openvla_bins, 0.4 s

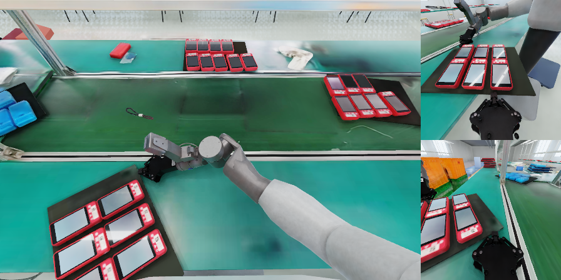R -224 103 592, -92 28 28, -8 -83 56, 0. L -352 361 417, 72 -16 68, 58 67 -45, 0. Camera 560, 1 -56 -83

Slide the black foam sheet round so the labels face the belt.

118 127 129 128 127 126 0 134 132 126 128 128 128 0
